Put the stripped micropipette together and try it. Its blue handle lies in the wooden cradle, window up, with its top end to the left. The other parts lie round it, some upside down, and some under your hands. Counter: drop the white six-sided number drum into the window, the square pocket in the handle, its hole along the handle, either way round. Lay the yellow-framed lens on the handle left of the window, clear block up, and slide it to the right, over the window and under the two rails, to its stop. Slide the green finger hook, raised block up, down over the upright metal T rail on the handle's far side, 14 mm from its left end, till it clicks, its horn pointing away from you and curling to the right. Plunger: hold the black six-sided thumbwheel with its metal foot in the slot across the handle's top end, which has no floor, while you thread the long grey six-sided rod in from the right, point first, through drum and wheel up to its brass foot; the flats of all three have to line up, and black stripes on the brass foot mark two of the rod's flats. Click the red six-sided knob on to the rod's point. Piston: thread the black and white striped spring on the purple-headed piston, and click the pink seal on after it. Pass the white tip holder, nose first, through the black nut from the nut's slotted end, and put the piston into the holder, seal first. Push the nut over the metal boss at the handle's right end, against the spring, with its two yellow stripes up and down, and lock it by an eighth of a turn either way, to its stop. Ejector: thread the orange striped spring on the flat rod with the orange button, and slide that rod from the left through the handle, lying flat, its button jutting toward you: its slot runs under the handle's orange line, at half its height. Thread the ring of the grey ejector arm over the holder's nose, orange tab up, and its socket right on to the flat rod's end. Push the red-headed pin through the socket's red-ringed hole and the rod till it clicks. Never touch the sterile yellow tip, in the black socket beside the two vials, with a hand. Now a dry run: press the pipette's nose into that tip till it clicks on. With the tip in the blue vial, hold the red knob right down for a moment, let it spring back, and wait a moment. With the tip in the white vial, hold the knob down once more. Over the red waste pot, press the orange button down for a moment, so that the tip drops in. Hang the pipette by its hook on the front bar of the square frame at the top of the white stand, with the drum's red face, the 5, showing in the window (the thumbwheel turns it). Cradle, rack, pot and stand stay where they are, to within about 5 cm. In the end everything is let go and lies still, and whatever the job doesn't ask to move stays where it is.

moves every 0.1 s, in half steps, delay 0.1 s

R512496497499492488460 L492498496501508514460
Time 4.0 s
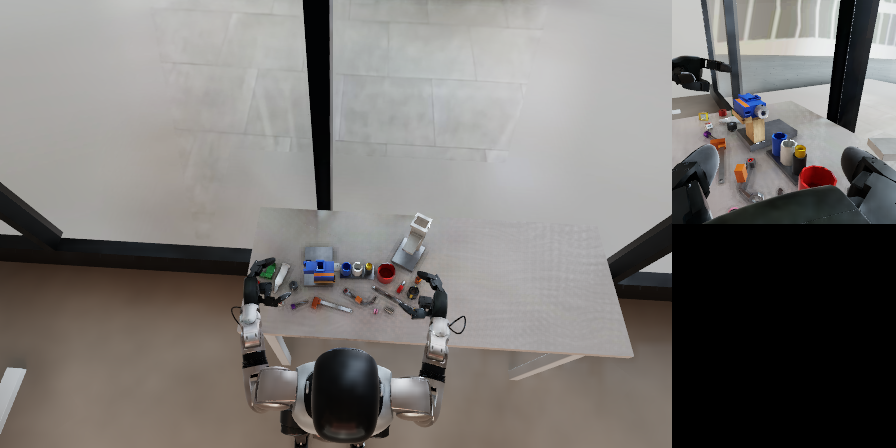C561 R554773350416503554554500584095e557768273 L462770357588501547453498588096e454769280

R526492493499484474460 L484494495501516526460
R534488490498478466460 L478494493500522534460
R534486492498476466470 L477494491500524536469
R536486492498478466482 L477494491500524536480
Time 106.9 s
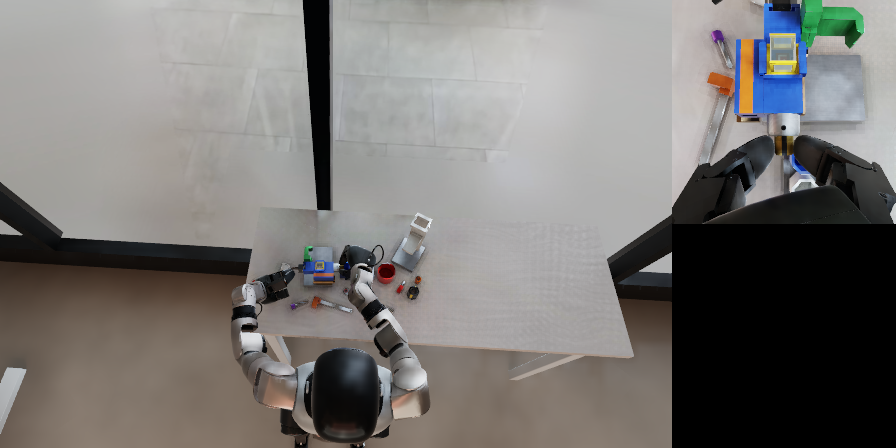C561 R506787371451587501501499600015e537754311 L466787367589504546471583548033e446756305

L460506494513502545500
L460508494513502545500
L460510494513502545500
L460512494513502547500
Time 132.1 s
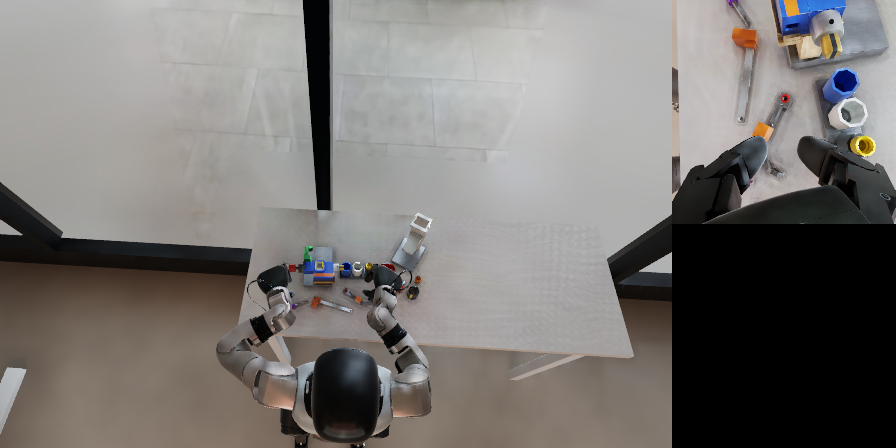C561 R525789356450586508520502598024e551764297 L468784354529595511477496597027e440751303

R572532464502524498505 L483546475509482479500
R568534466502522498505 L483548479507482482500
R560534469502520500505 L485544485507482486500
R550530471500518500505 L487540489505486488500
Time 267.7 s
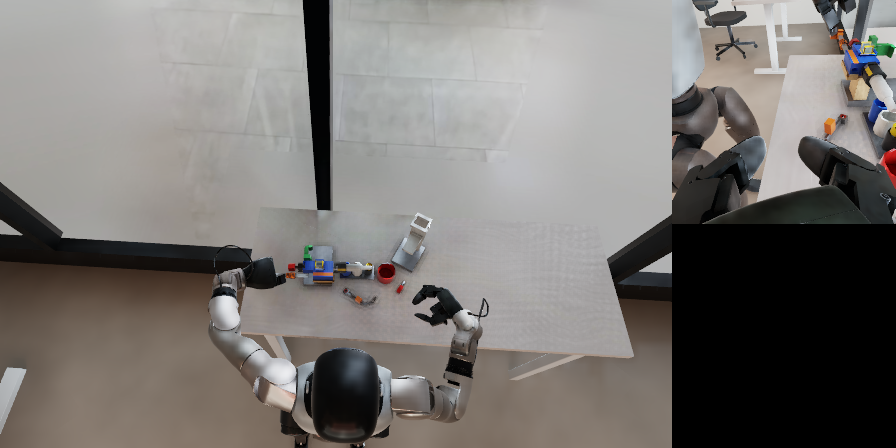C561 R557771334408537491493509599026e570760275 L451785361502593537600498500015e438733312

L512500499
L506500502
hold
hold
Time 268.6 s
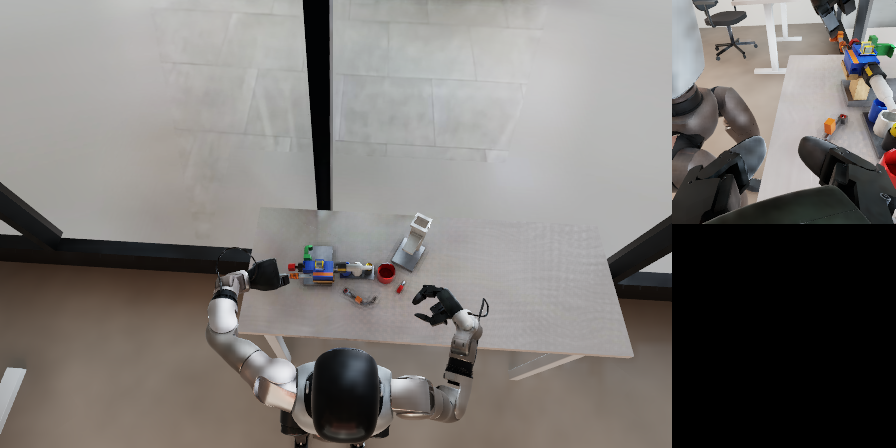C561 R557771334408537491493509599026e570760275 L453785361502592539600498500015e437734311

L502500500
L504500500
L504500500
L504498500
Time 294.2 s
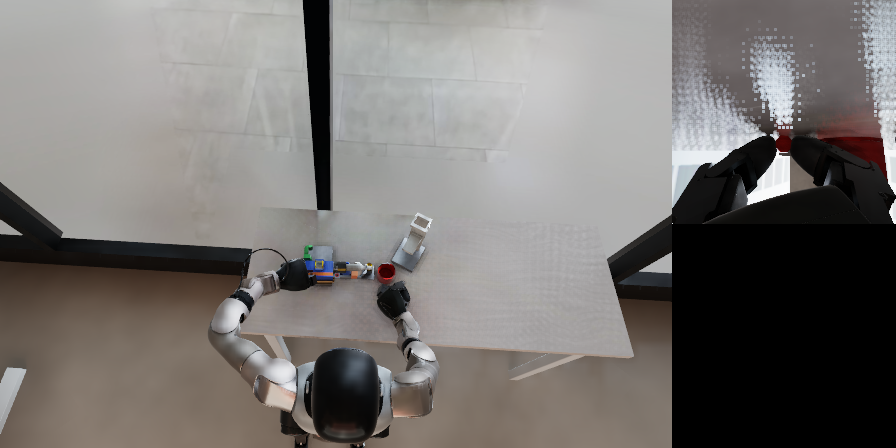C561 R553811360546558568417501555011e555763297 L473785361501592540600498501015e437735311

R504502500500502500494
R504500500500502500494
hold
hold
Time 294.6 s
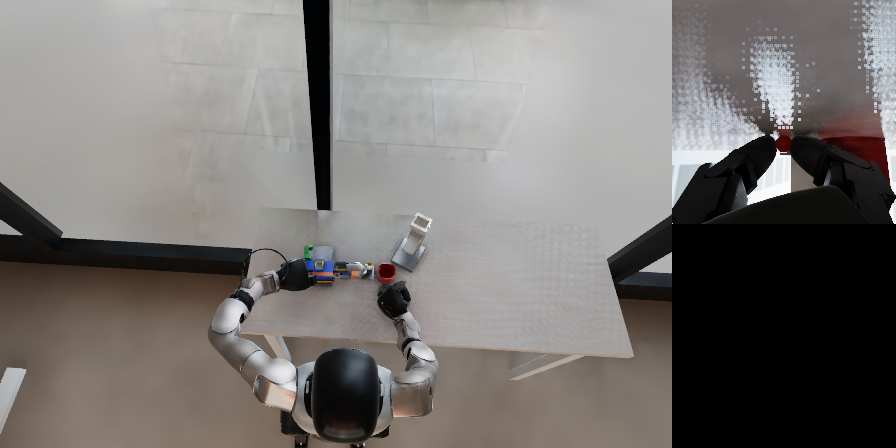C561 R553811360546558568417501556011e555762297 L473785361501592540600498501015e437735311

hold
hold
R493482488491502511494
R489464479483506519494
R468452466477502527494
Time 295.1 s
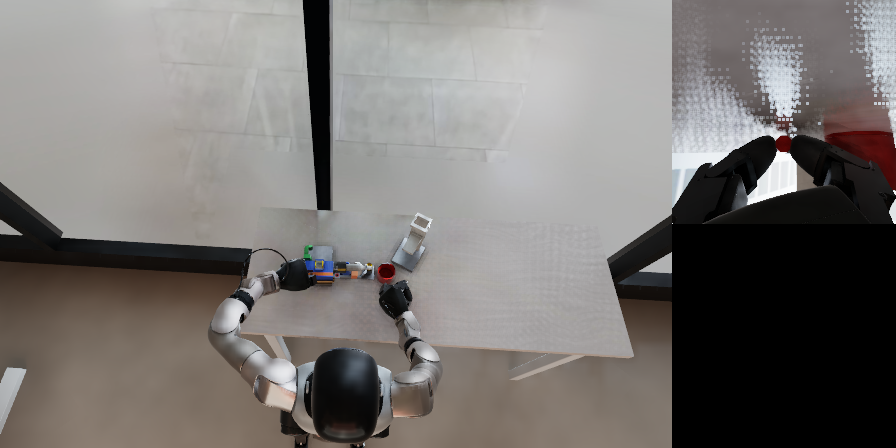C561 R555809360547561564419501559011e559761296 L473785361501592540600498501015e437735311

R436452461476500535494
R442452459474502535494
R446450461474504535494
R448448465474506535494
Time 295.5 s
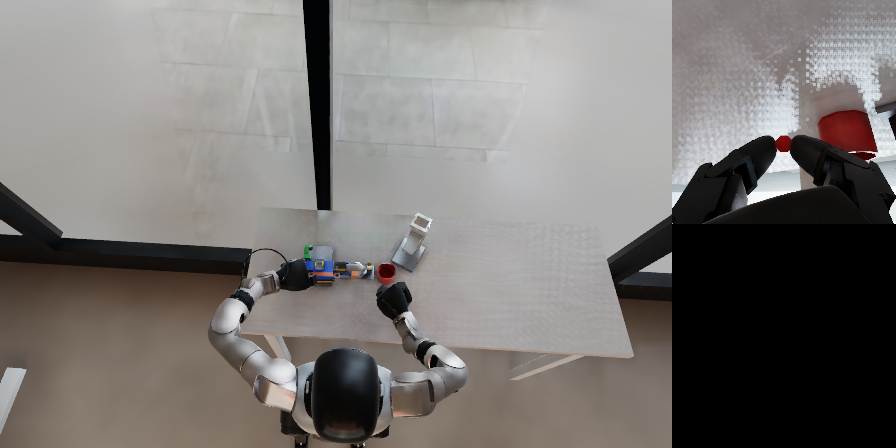C561 R549801353537577552421496562011e571755292 L473785361501592540600498501015e437735311

R448446467476506535494
R448446471476508535494
R449444475476508533494
R447444479476508533494
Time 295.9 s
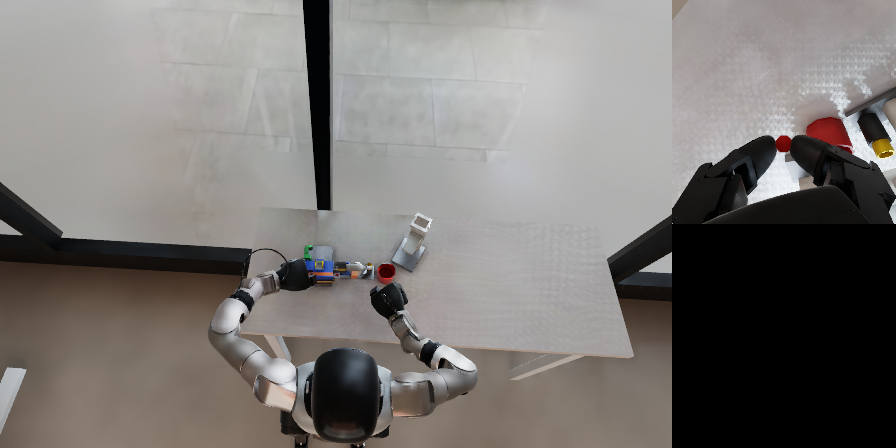C561 R541793346523590536426492567011e575751291 L473785361501592540600498501015e437735311

R447442483476506533494
R445442491478508533494
R444444497478508533494
R444446505478510533494
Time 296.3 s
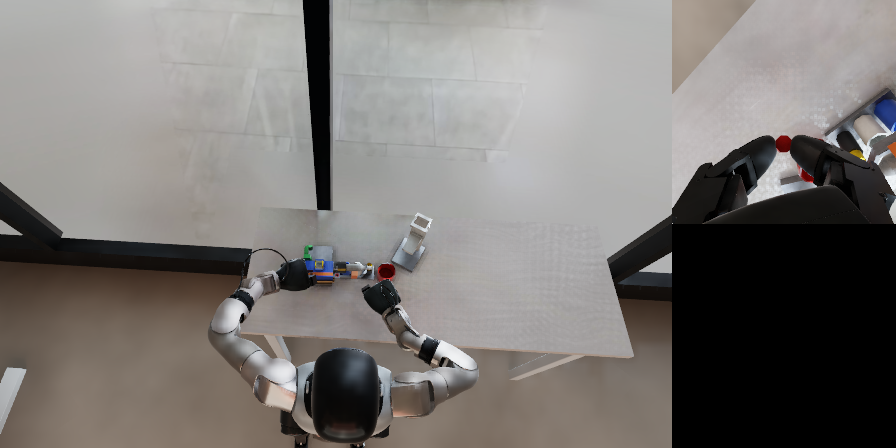C561 R531784343506598519431491572011e575750293 L473785361501592540600498501015e437735311

R445448511476510533494
R445452519476510533494
R445456527476510531494
R450464537476510531494
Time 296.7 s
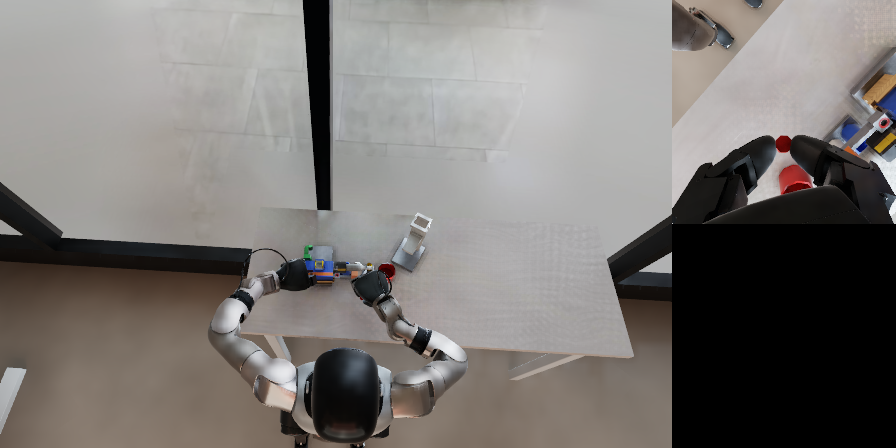C561 R519776345485599501437490577011e568751300 L473785361501592540600498501015e437735311

R454468543476510531494
R459474550476512531494
R461478554478510529494
R476486539485508521494
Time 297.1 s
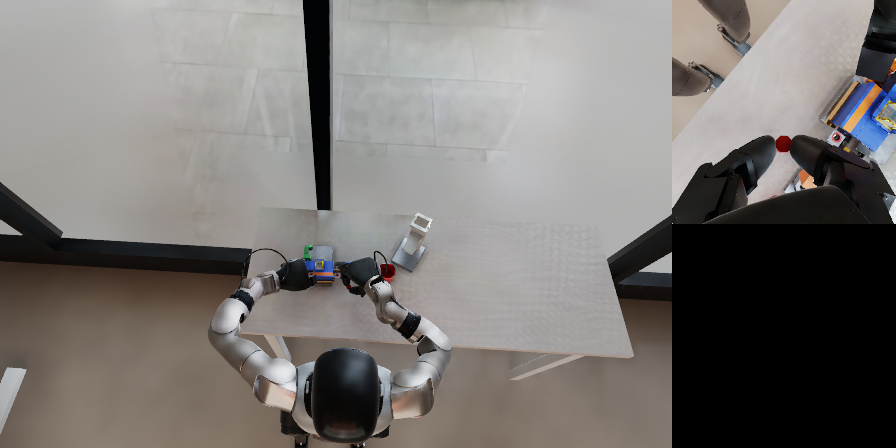C561 R511772351470595488442492581011e562752307 L473785361501592540600498501015e437735311

R484492537487508519494
R482492539489506519494
R478488541491506519494
R486490533495506514494
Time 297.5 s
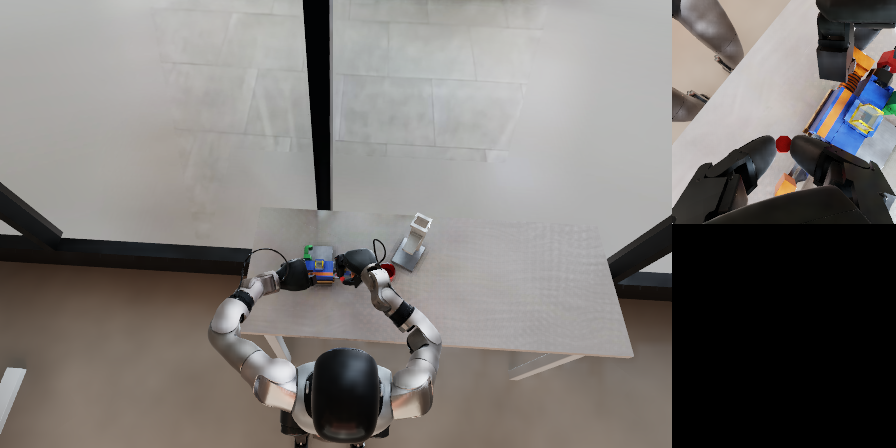C561 R507772358459588478446496584011e556751311 L473785361501592540600498501015e437735311

R491494527495504514494
R491494525497502512494
R491494523497502512494
R491494521499502510494
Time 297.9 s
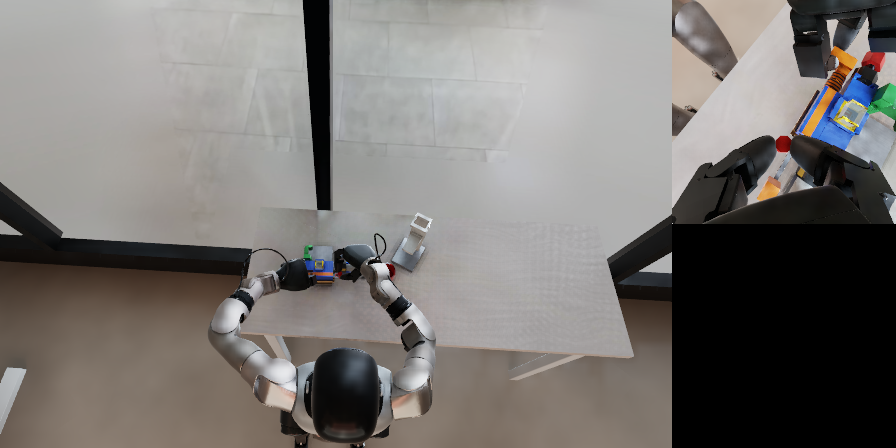C561 R506774361454585475448497586011e553750313 L473785361501592540600498501015e437735311

R491494521499502512494
R489492521499502510494
R491490517500502508494
R493488510502500506494
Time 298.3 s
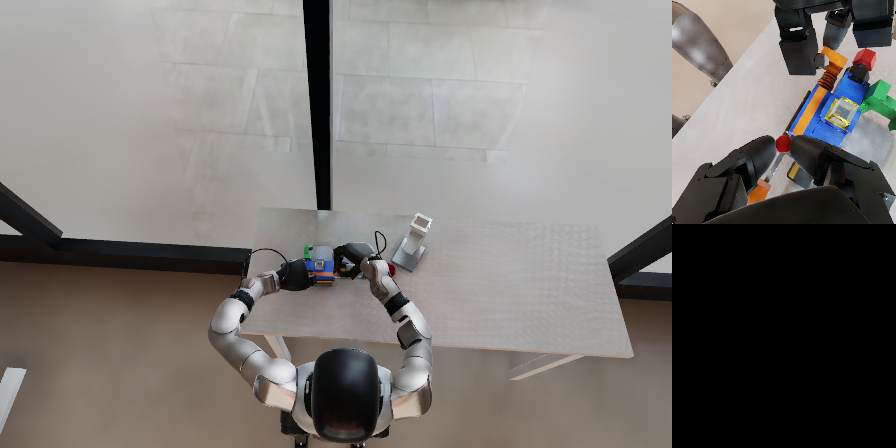C561 R505775363449582472450498587011e551749314 L473785361501592540600498501015e437735311

R494486506504500506494
R494486506506500504494
R492484506506498504494
R494486504
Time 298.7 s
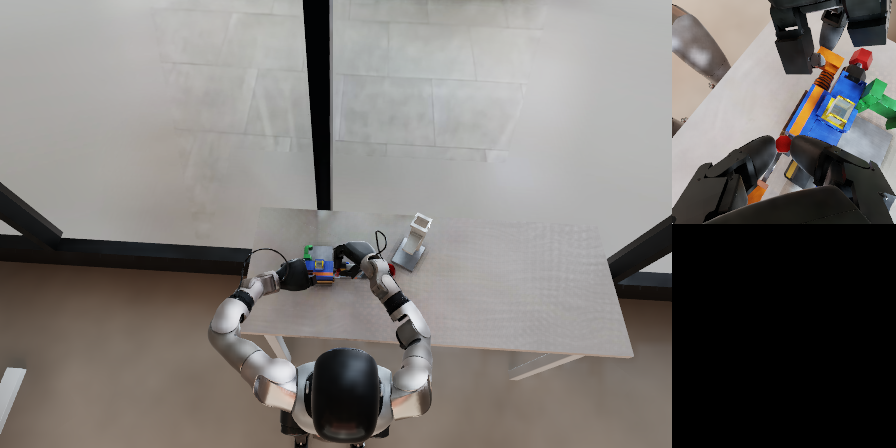C561 R505775364448581472450498587011e550749314 L473785361501592540600498501015e437735311

R496488504
R496492502
R498494502
R498496502
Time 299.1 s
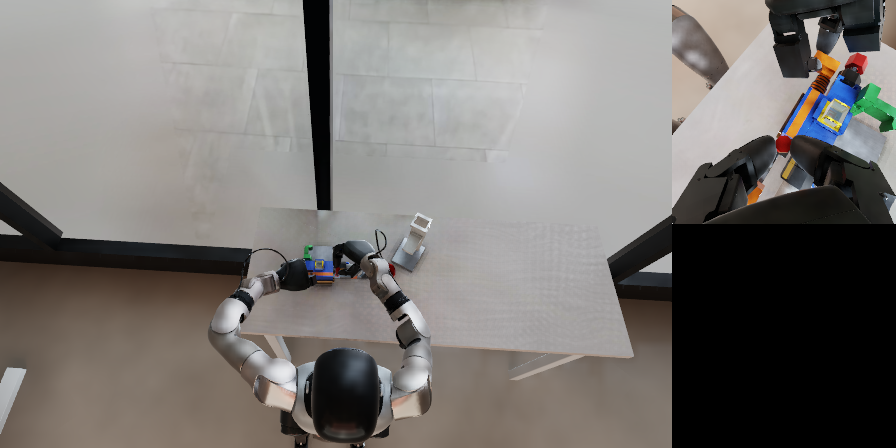C561 R504774364447581473450496586011e550749314 L473785361501592540600498501015e437735311

hold
hold
hold
hold
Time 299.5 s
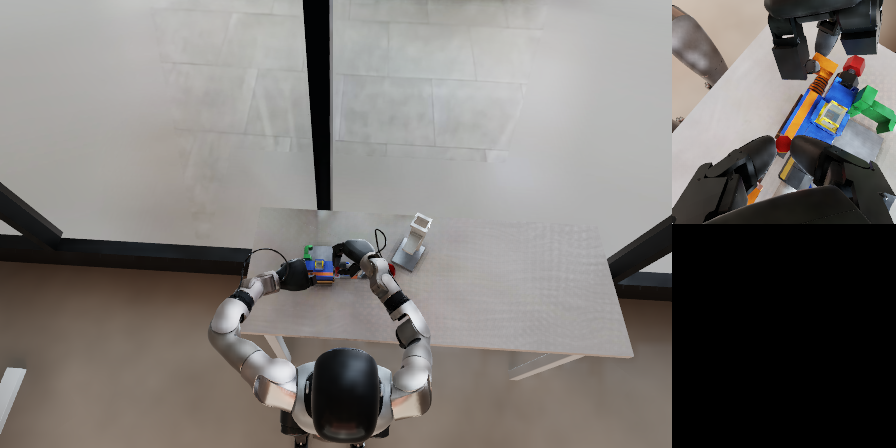C561 R504773365447581474450495586011e550749314 L473785361501592540600498501015e437735311

R500504500502502502494
R500508500504502504494
R500512498
R500514498
R500512498
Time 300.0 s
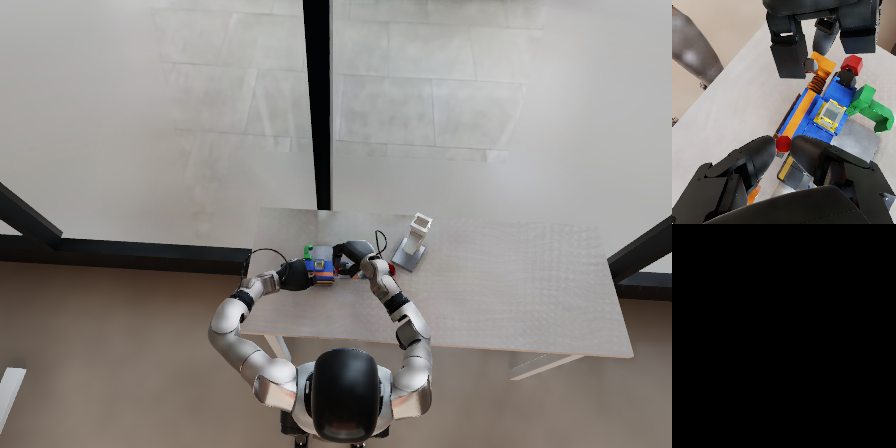C561 R504774365446580476450492586011e550750314 L473785361501592540600498501015e437735311

R502514498
R502516498
R502516498
R502518498
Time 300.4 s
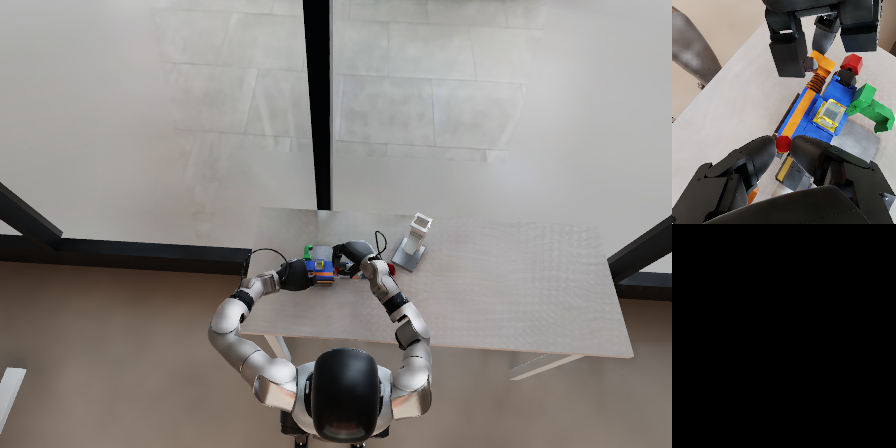C561 R504775365445580476451492587011e550750314 L473785361501592540600498501015e437735311

R502520496
R502518496
R504518494
R506518494494500496494
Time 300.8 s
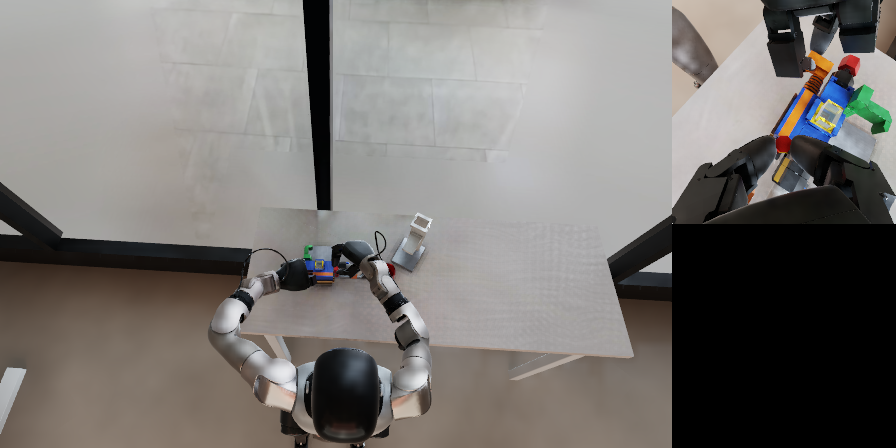C561 R503775365444580477450490586011e549750314 L473785361501592540600498501015e437735311

R506516494494500496494
R506518494494500496494
R506518494494502496494
R506516494494502496494
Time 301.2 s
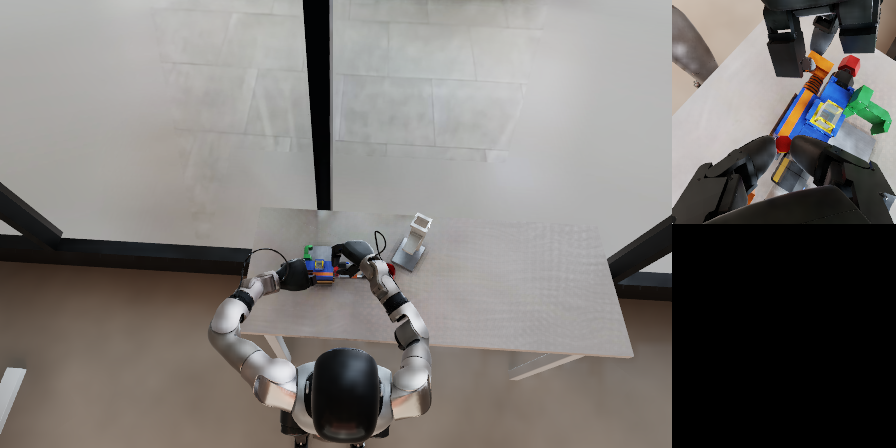C561 R503775365445580477450490586011e549750314 L473785361501592540600498501015e437735311

R506516494494502496494
R506516494496502496494
R504516494
R504516494
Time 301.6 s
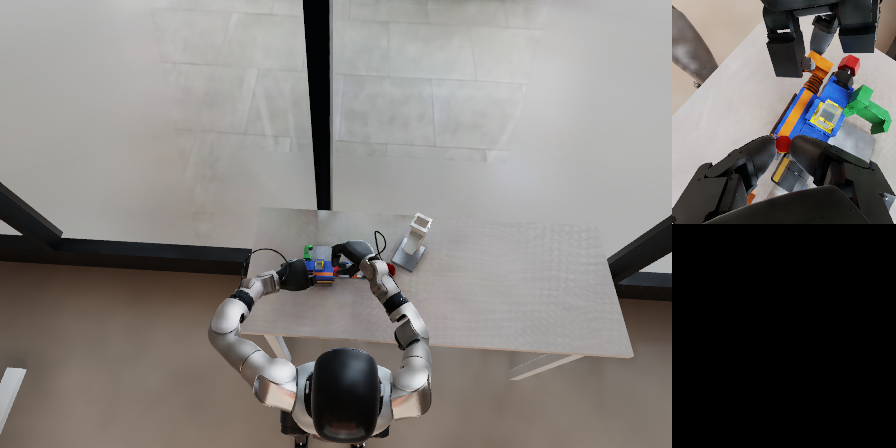C561 R503775365444580477450490586011e549750314 L473785361501592540600498501015e437735311

R506516494
R504516494
R504516494
R504510494
R504506496
R504500496
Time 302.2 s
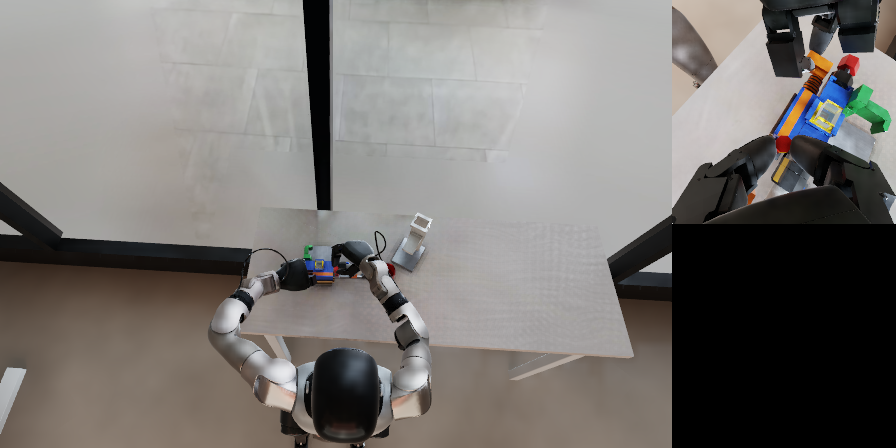C561 R503775365445580478451490586011e549750314 L473785361501592540600498501015e437735311

R502496496
R502492498
R502488500
R504486500
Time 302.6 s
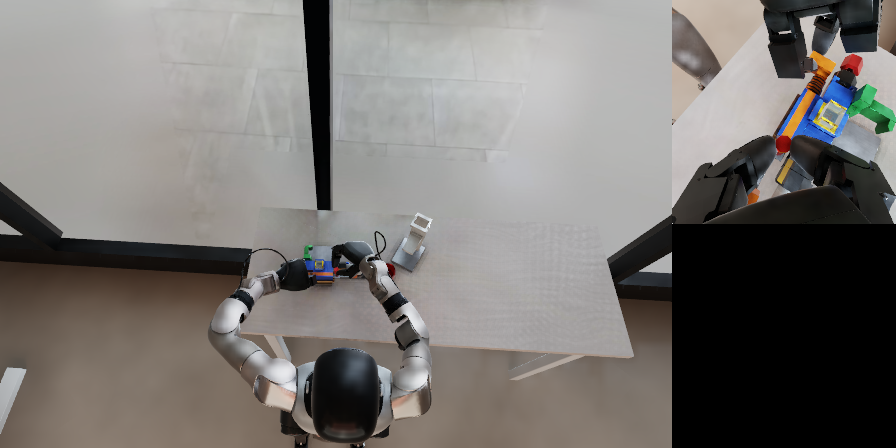C561 R503775365445580475451493587011e549750314 L473785361501592540600498501015e437735311

R504484500
R500486500
R500492500
R500498502
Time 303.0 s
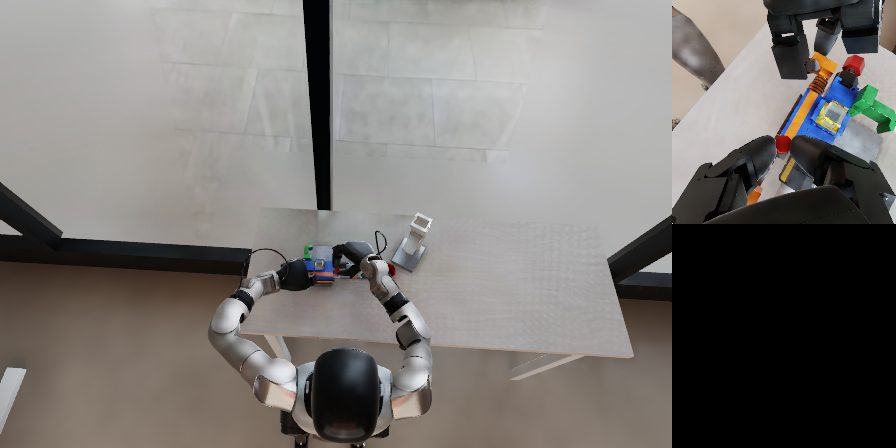C561 R504774364446580475451494587011e550750314 L473785361501592540600498501015e437735311

R500500502
hold
R500498502
R498496502
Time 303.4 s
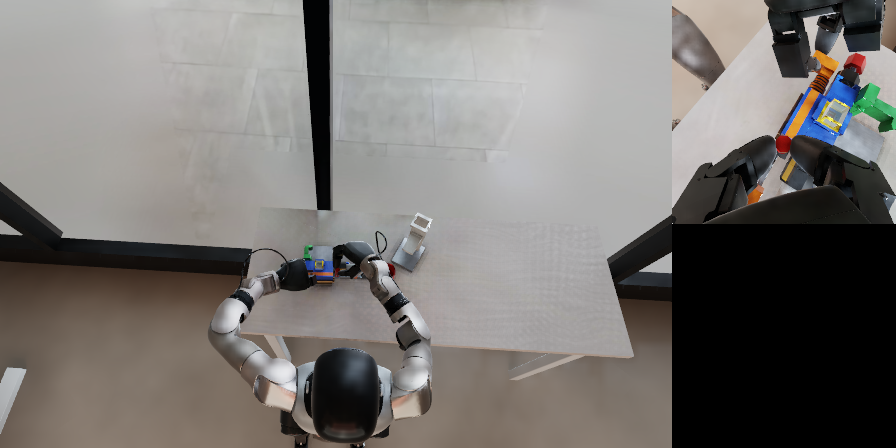C561 R504775364446580475451494587011e550750313 L473785361501592540600498501015e437735311

R498496502
R500496504
R498494504
R498496502
R498496502
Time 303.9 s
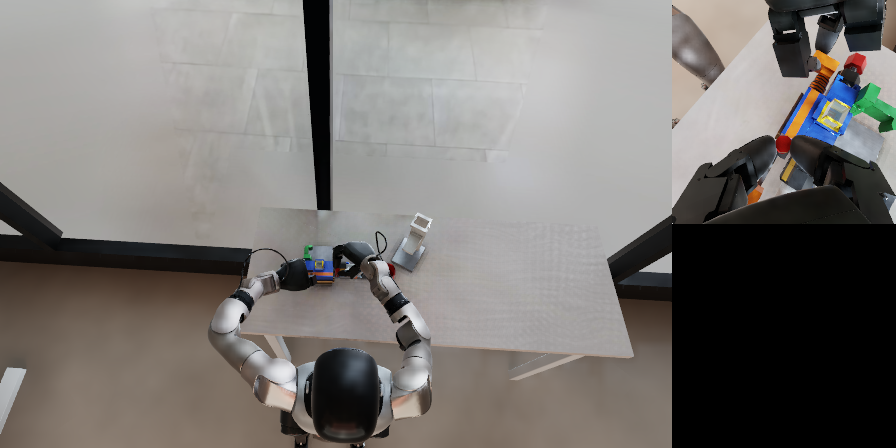C561 R504775364446580475451494587011e550750313 L473785361501592540600498501015e437735311

R498496502
R500496502
R500496500
hold
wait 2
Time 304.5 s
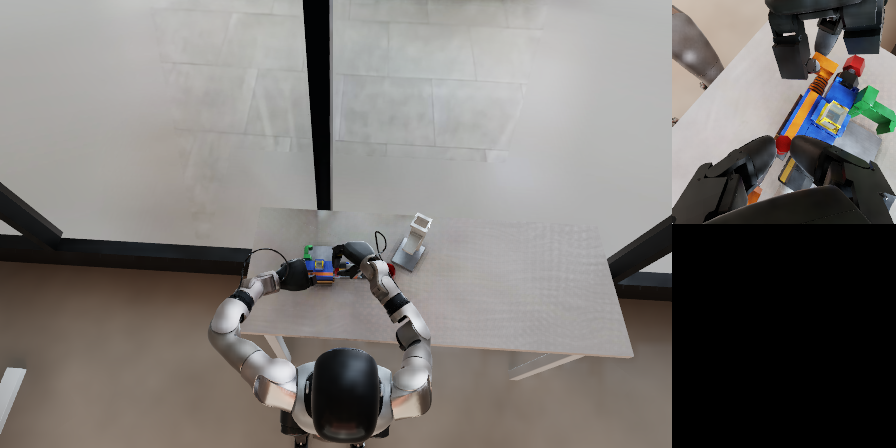C561 R504775364446580476450493586011e550750313 L473785361501592540600498501015e437735311

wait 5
R502502498
R502504500
R500506500
R500510498
R498510498
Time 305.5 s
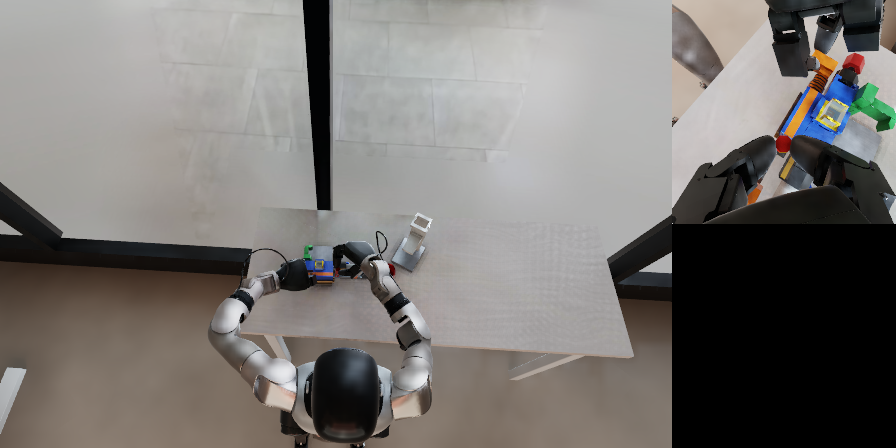C561 R504775364446581476451493587011e550750313 L473785361501592540600498501015e437735311

R498508498
R500508498
R500508498
R500508498
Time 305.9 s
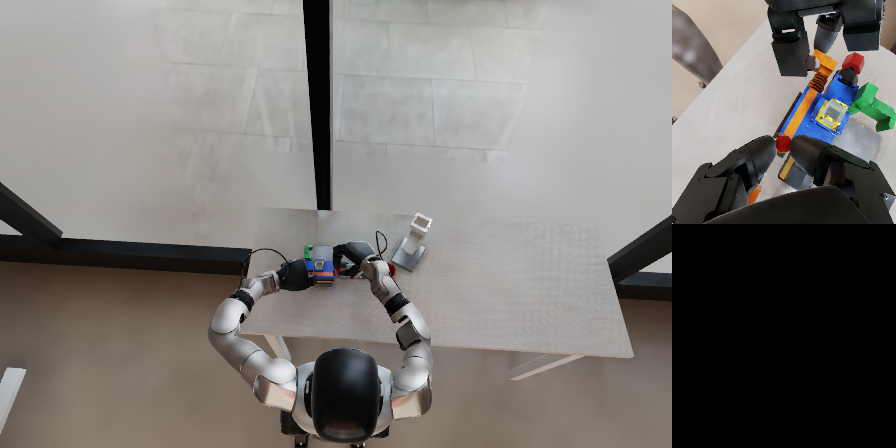C561 R504775364446581476451492587011e550750313 L473785361501592540600498501015e437735311

R500506498
R498504498
hold
hold
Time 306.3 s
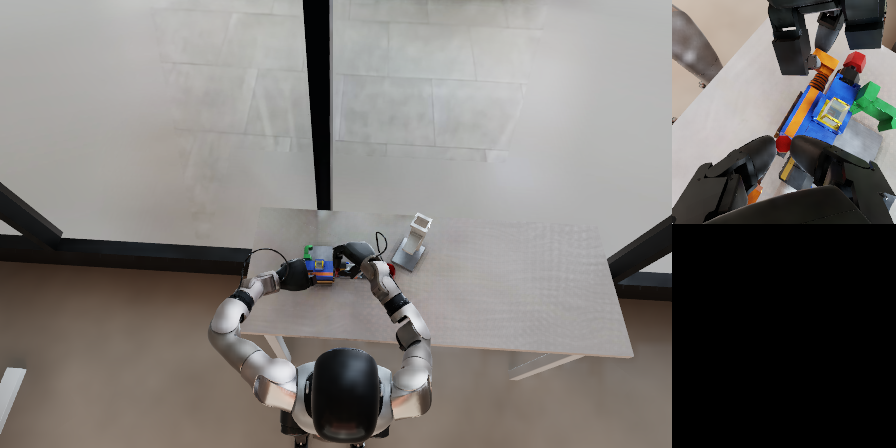C561 R504776364446580476451493587011e550750313 L473785361501592540600498501015e437735311

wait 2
R500502500496500498494
R500504500494502494494
R500506500496502496494
R500506500
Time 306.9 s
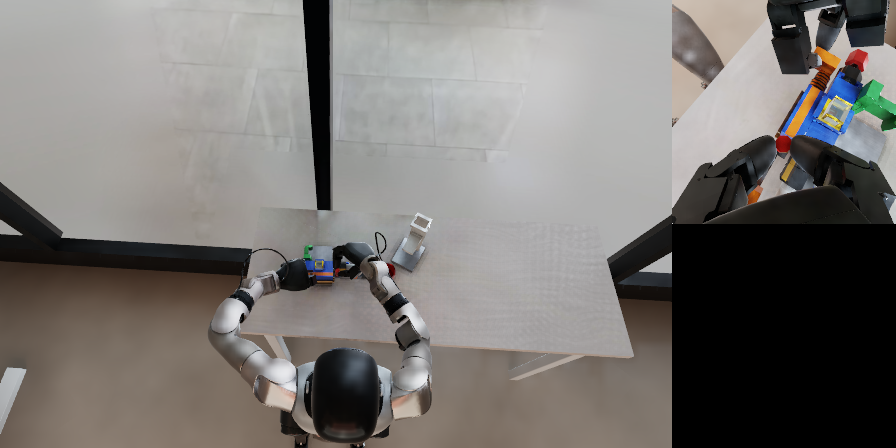C561 R504776364447581475451495587011e550750313 L473785361501592540600498501015e437735311

R500508500
R500510500
R500508500
R502504500
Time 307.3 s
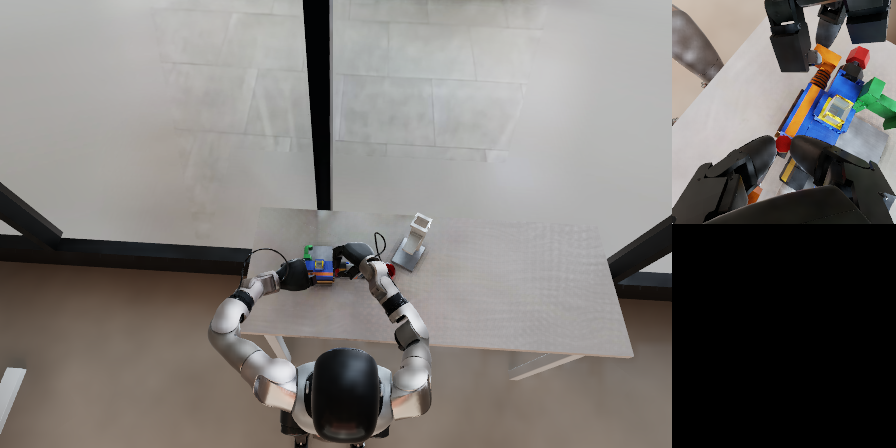C561 R504777364447581475451495587011e549750314 L473785361501592540600498501015e437735311

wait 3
R500504498
R500508498
R502510498
R502512498
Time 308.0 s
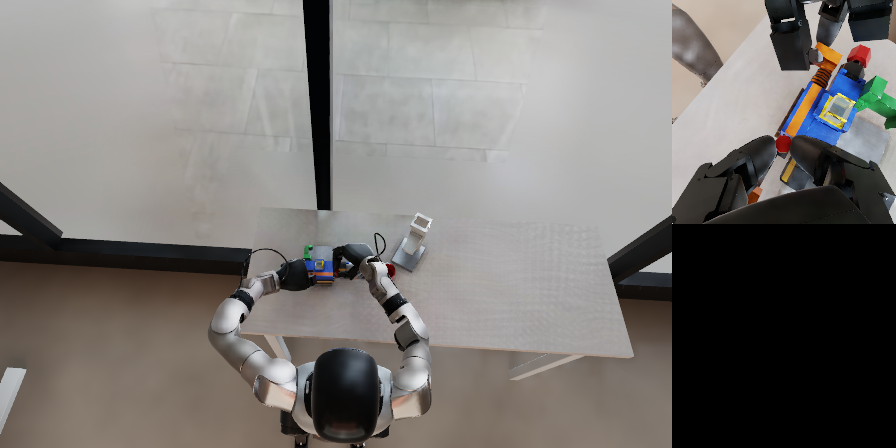C561 R504778364447581475451495587011e549751313 L473785361501592540600498501015e437735311

R502512498
R502512498
R502512498
R502512496
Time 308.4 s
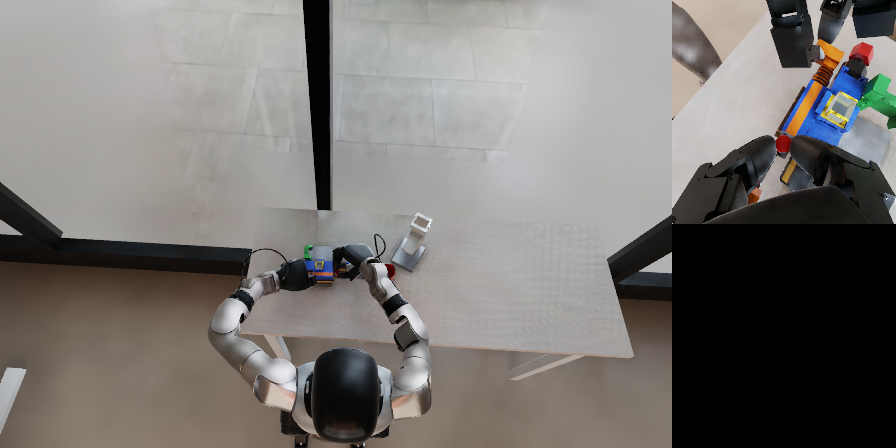C561 R504779364447581475451494587011e549751313 L473785361501592540600498501015e437735311

R502510496
R502508498
R502506498
R502506498
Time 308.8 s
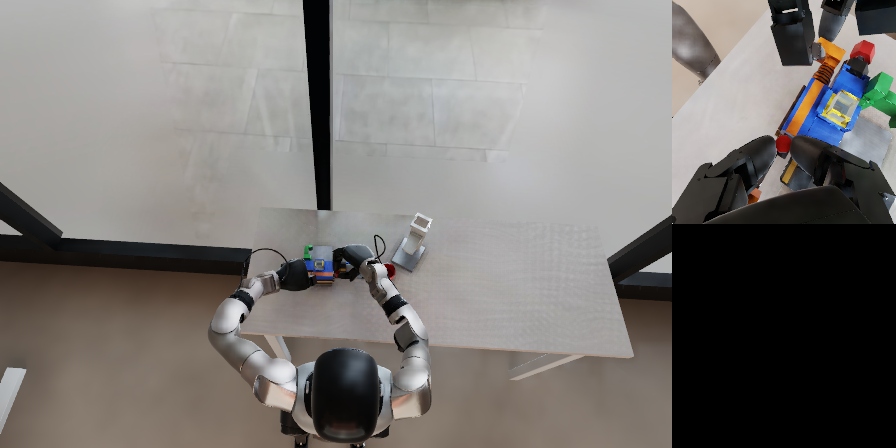C561 R504780364446581476451494587011e549751313 L473785361501592540600498501015e437735311

R502504498
R502504498
R502504498
R502504498
R502504498
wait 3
R500502498498500498516 L500500500500500500514
R500502498498500498516 L500500500500500500513
R500502498498500498512 L500500500500500500509
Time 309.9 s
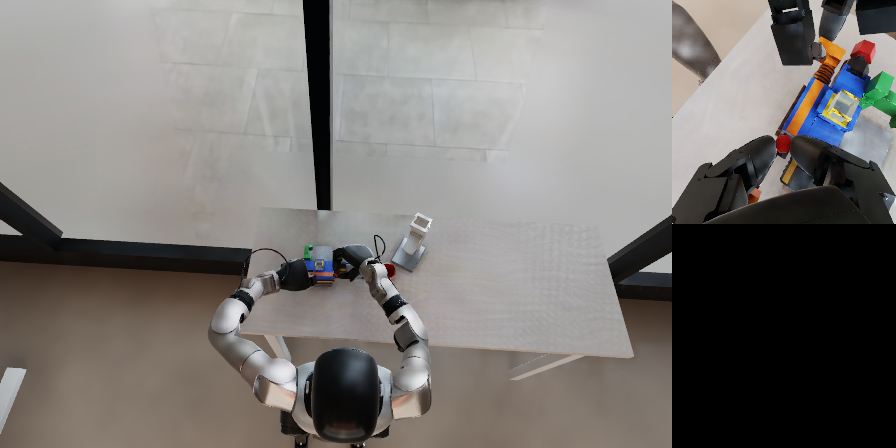C561 R504781364447581475451496587012e549751313 L473785361501592540600498501016e437735311

R496494502504500502507 L500500500500500500506
R496494502504498502506 L500500500500500500505
R496492504504498502506 L500500500500500500505
R496494504502498502505 L500500500500500500505
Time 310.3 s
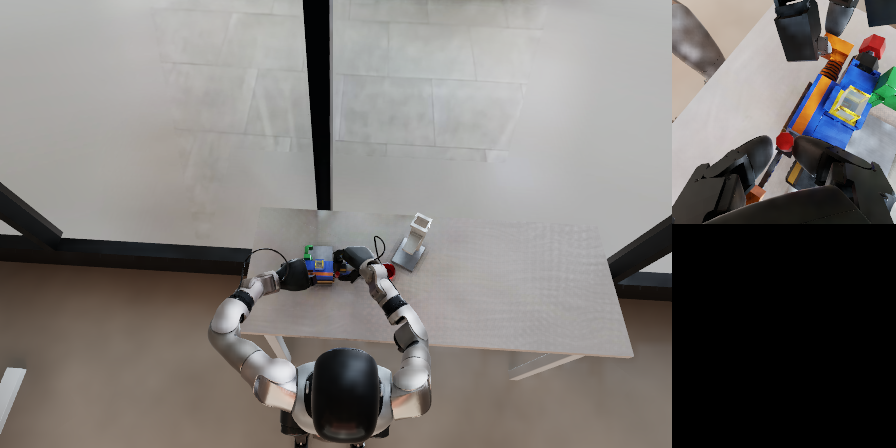C561 R504782363448581474451497587015e549751313 L473785361501592540600498501017e437735311

R502488506502500502505 L500494494500500500505
R504482506502500502505 L499486490500500500505
R510472507502500502505 L501476480498500498505
R515466511500500502505 L505470476498500498505
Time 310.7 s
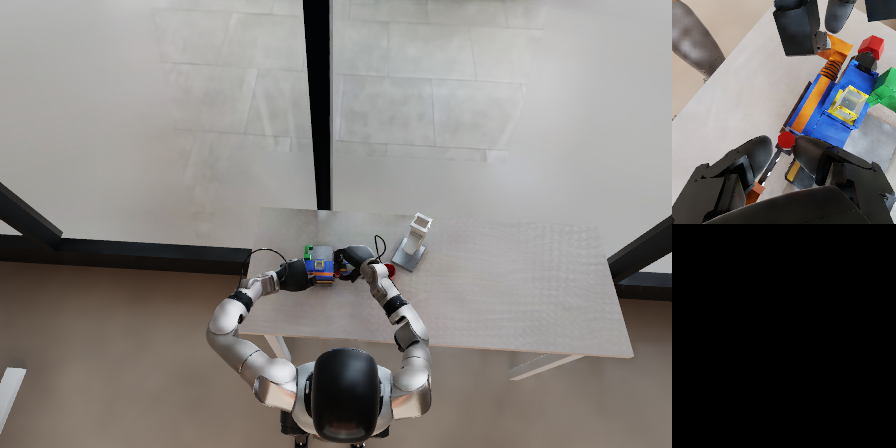C561 R505780364448582474451496587016e549751313 L473783360501592540600498501017e435733310

R509462512502514494540 L496464468494494494505
R501460512505526488540 L488460463491488490505
R487472511507532482540 L469466456487482485505
R477486511507530480529 L457474450485480483500
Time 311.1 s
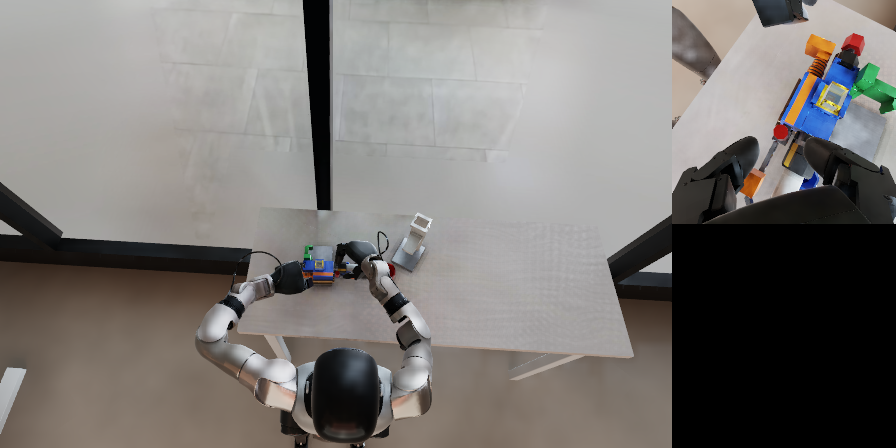C561 R506775366450584480459497591040e550750314 L470777355501593537600496507017e431730305

R480496509505524484520 L462482458487484485500
R485502511507526484513 L462486458487484485500
R485506511507526484510 L458490460487484485500
R482506509505524484508 L456494460487482487500
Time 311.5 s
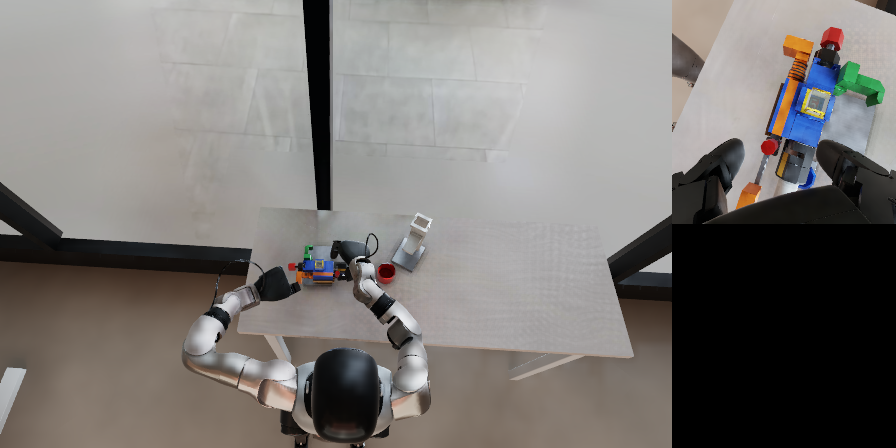C561 R501775366455589489472498596058e544749315 L461774347505595530597489519018e427724297

R499504510505518486506 L474498473491490488500
R496508508505518486505 L481500477491492490500
R492510508505518486505 L479500477492492492500
R488512507505518486505 L473500475490490495500
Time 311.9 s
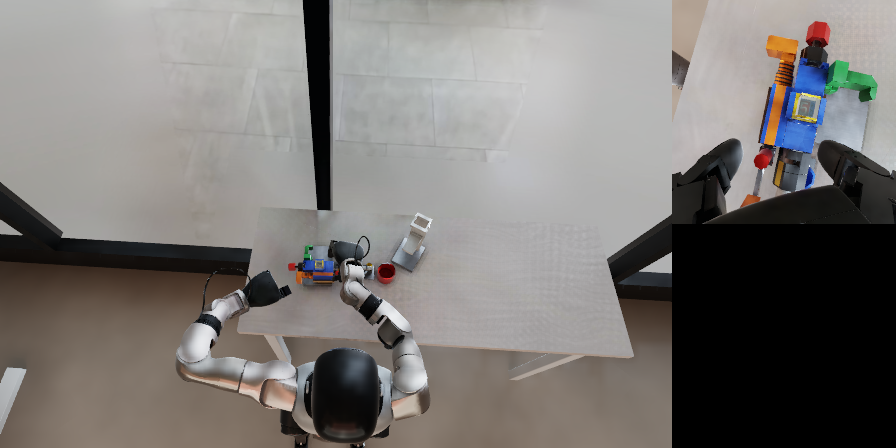C561 R497776367461592495484498599060e537749315 L456772343509596526595483527018e426721292

R496512508505518486505 L477502479492492494500
R502506508505512490505 L485504485494494496500
R502506508505510490505 L489504491494496498500
R500508506505510490500 L494504494
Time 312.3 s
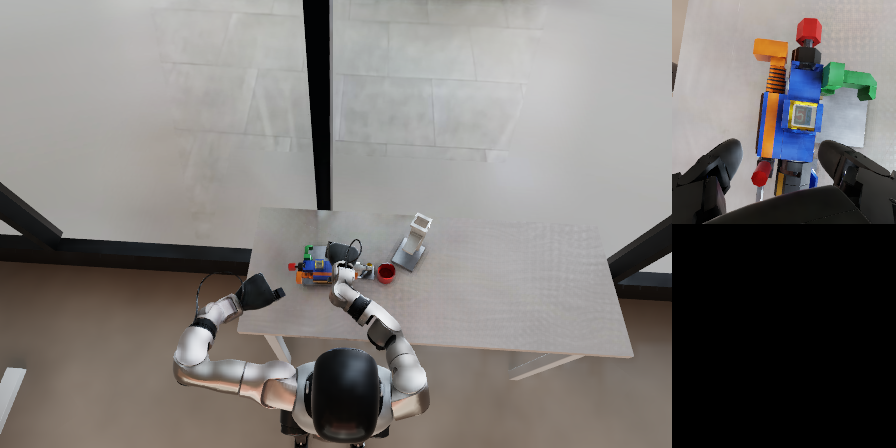C561 R496778368465594499492498600060e530748315 L453772341511596524593482531018e426719290

R498512504505514488500 L496506494
R498512506505516488500 L496506496
R500512506505516486500 L496506496
R506508506505510490500 L496506496
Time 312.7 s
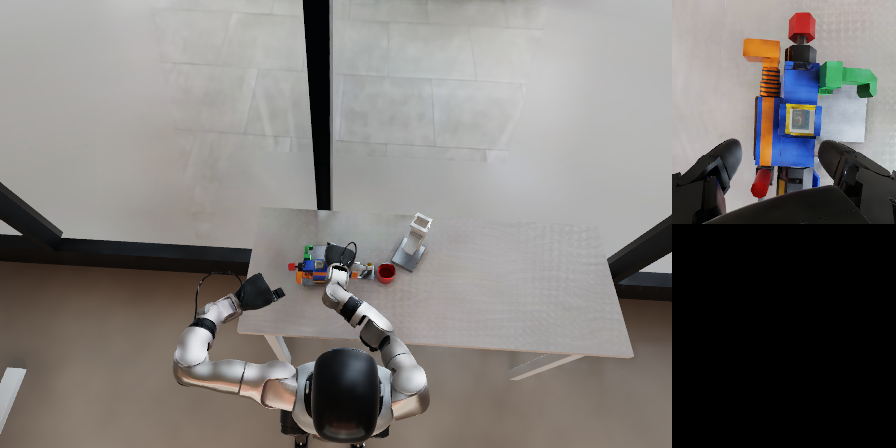C561 R494780368470595503498497600060e527747314 L453772340511597524593482531018e426719290

R508504506504504492500 L498504496
R504498506
R504500502
R500496502
